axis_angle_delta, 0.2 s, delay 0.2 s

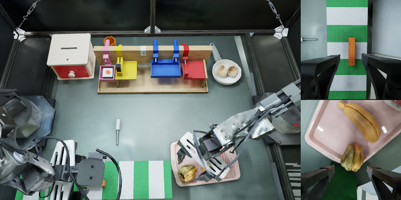R -184 -101 64, -18 21 -96, -72 -69 -2, 60. L -225 182 192, -1 -34 -94, -100 0 1, 37. Camera -289 26 770, 44 -1 -90, -2 -100 1

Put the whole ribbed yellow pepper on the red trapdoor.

right position: -0.9 0.1 -3.8; rotation: -0.55 0.41 -0.72 1.1; gripper: 6.1
left position: 0.0 0.0 0.0; rotation: -0.12 0.19 0.97 0.1; gripper: 3.8
